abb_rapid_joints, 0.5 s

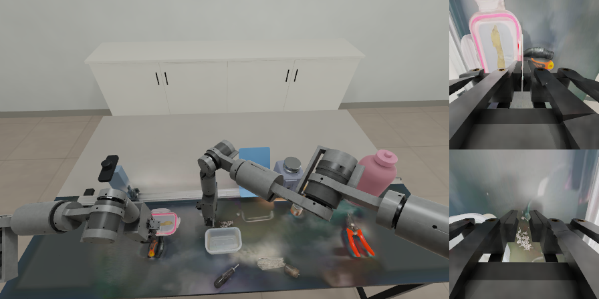R joints 164 -115 -123 -10 31 78 -35, 502 51 27, 1 0 -100, 99 -13 1, 18. L joints 57 73 -26 -112 -29 102 -2, 425 259 77, 17 2 -99, -98 -5 -17, 2. Torso joints 67. Base. Camera 107 1 835, 70 0 -72, -1 -100 0
T_ROB_R: MoveAbsJ [164.5,-115.0,-123.1,-10.3,31.1,78.3,-34.6], vmax, fine, tool0;
T_ROB_R: g_MoveTo 18.4;
T_ROB_L: MoveAbsJ [56.8,73.2,-25.7,-112.4,-29.2,101.5,-2.4], vmax, fine, tool0;
T_ROB_L: g_MoveTo 1.8;
Set_torso [67.0];
Set_base [0.0,0.0,0.0];

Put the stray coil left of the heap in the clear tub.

T_ROB_R: MoveAbsJ [164.8,-115.0,-126.1,-10.8,34.2,78.5,-34.1], vmax, fine, tool0;
T_ROB_R: g_MoveTo 19.6;
T_ROB_L: MoveAbsJ [56.1,73.4,-26.2,-113.5,-30.0,103.0,-2.8], vmax, fine, tool0;
T_ROB_L: g_MoveTo 0.0;
Set_torso [53.5];
Set_base [-0.1,-0.1,0.0];
